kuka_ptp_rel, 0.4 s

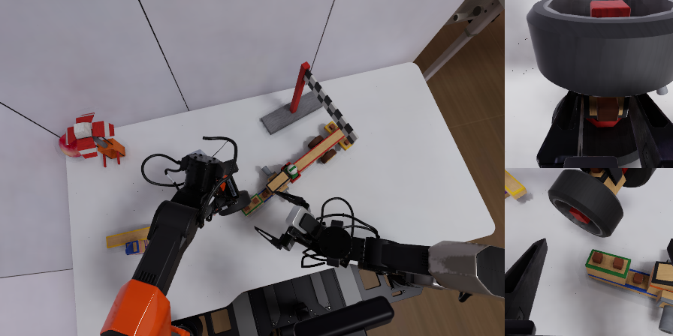R joints 63 96 -45 -33 -18 7, 247 31 172, 67 66 -33, 69 -72 -4, 92. L joints -32 105 -93 46 -4 -37, 336 114 148, 34 -34 -88, 2 -93 37, 31. Camera 177 86 823, 27 -7 -96, -26 -97 0

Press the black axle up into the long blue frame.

R: PTP_REL {A1 -0.03, A2 -0.13, A3 -0.20, A4 0.36, A5 0.02, A6 0.00}
R: GRIP(92.6)
L: PTP_REL {A1 -2.02, A2 0.02, A3 -0.87, A4 2.03, A5 4.66, A6 -16.15}
L: GRIP(0.0)
